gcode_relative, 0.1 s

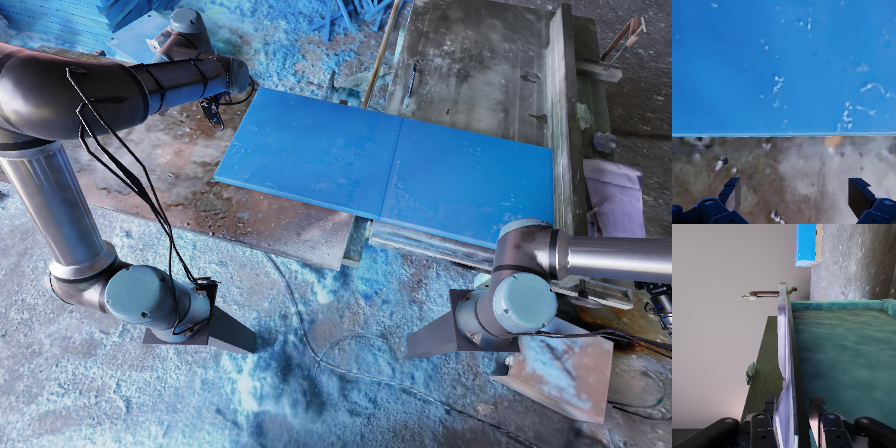R 199 -917 3, 99 15 1, 1 1 -100, 32. L 628 374 84, 0 0 -100, -97 25 0, 88. Camera -162 5 908, 44 -1 -90, 2 -100 2

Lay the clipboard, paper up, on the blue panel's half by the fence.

T1 G91 G1 X2.1 Y0.6 Z-0.1 A0.0 B0.0 C0.0 S31.6
